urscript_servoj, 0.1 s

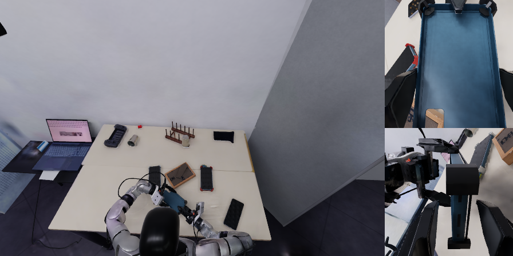R joints -29 -61 84 -27 96 -40 14, 229 -34 99, 65 76 -3, 43 -40 -81, 39. L joints -63 50 -62 29 -23 -47 -62, 273 24 101, -17 -82 -55, -64 51 -57, 79. Camera -101 -68 1036, 70 -3 -71, -2 -100 2
servoj([-0.5077, -1.0625, 1.4593, -0.4638, 1.6697, -0.6952, 0.2473]) # right
rq_move(136) # right
servoj([-1.1046, 0.8688, -1.0790, 0.4986, -0.3950, -0.8139, -1.0890]) # left
rq_move(11) # left

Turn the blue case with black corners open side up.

servoj([-0.4331, -1.1530, 1.4696, -0.4982, 1.6595, -0.7295, 0.3274]) # right
rq_move(121) # right
servoj([-1.1046, 0.8697, -1.0790, 0.4980, -0.3951, -0.8139, -1.0890]) # left
rq_move(56) # left
